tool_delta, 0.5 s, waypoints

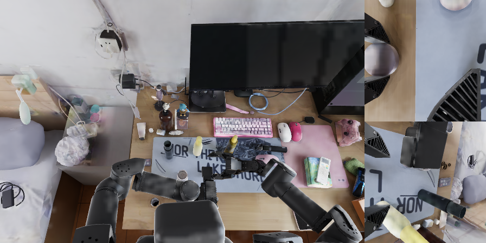R 126 1119 360, -76 61 20, 7 -23 97, 79. L 108 1218 197, 0 100 0, 100 0 -1, 54. Camera 1233, 0 89 46, 100 0 0

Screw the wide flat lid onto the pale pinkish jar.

R488471538512519509508 L521460425499500485485
